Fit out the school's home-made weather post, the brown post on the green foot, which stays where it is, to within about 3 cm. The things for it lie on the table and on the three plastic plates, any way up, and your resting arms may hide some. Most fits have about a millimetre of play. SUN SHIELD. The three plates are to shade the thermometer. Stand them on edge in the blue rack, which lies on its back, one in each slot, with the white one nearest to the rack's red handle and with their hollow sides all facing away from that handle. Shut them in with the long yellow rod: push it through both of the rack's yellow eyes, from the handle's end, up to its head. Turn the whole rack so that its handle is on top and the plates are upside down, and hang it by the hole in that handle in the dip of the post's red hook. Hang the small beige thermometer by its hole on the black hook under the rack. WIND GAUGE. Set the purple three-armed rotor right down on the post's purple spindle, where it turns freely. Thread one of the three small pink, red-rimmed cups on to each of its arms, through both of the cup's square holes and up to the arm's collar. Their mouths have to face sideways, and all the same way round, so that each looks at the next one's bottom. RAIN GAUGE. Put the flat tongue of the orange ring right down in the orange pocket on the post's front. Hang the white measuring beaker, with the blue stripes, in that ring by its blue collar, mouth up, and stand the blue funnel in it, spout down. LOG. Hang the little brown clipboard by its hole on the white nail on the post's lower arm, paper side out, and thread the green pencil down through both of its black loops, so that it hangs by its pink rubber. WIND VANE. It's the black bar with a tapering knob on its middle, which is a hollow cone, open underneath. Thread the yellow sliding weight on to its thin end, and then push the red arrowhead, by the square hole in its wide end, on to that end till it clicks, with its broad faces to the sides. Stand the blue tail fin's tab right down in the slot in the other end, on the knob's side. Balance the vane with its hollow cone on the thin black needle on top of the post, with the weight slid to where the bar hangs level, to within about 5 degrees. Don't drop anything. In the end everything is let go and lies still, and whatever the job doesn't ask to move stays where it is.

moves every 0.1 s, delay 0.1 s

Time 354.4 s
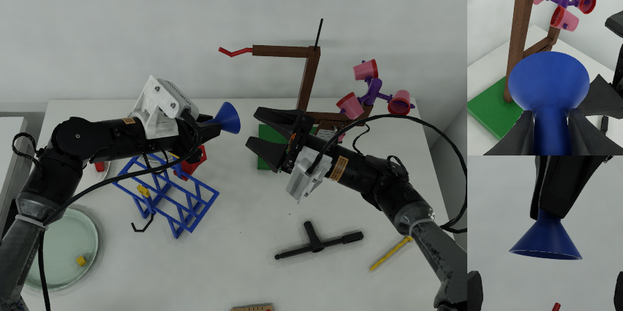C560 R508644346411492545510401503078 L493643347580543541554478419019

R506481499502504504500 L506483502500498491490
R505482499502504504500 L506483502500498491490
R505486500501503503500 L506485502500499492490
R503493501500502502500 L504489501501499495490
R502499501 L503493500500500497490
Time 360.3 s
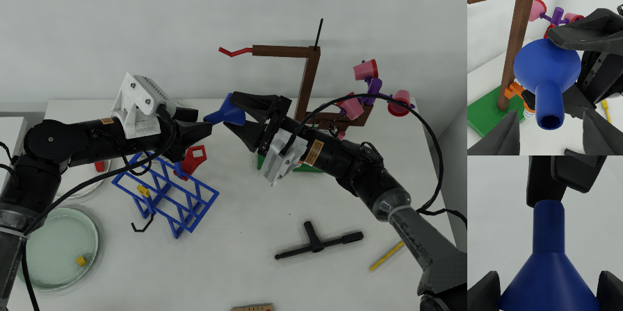C560 R498638352412488546514401501057 L489636343583537542553473420036

L492496496
L494496496
L497497497
L498498498
L499498499
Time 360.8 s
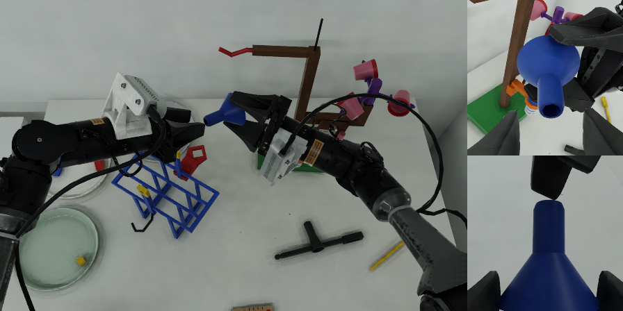C560 R498638352412488546514401501057 L486635343583537542553473420036

L499498499
L500498499
hold
hold
hold
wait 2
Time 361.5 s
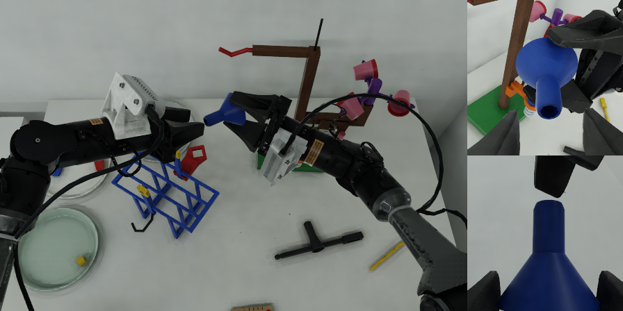C560 R498638352412488546514401501057 L486634342583537542553473420036

hold
R503502499503504496490 L492506499499495502500
R507505499505507491490 L485510497498491504500
R510509502507511486490 L479514495498488506500
R511512504508513483490 L476517493497487507500
R512515507508514482490 L473520491497486507508
R511517507507514481490 L471521490497485507508
